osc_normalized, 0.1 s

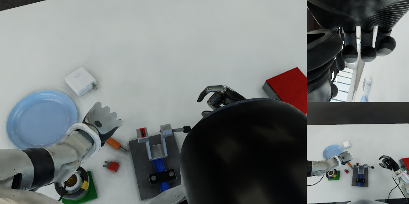R 263 -102 114, 7 100 6, -100 7 0, 26, tips -5 -71 136, -6 -110 134, 5 -76 88, 19 -80 85, 30 -85 75. L 289 117 46, 13 12 -98, 65 -76 -1, 31, tips -3 75 135, -5 119 134, 7 79 84, 22 81 85, 36 82 77. Camera -32 94 714, 48 -14 -86, -27 -96 0

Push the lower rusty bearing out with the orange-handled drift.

[0.000, 0.000, 0.000, 0.000, 0.000, 0.000, 0.28, 0.000, 0.000, 0.000, 0.000, 0.000, 0.000, 0.000, 0.000, 0.000, 0.000, 0.000, 0.000, 0.000, 0.000, 0.000, -0.013, 0.000, -0.008, 0.000, 0.012, 0.000, 0.17, 0.000, 0.000, 0.000, 0.000, 0.000, 0.000, 0.000, 0.000, 0.000, 0.000, 0.000, 0.000, 0.000, 0.000, 0.000]
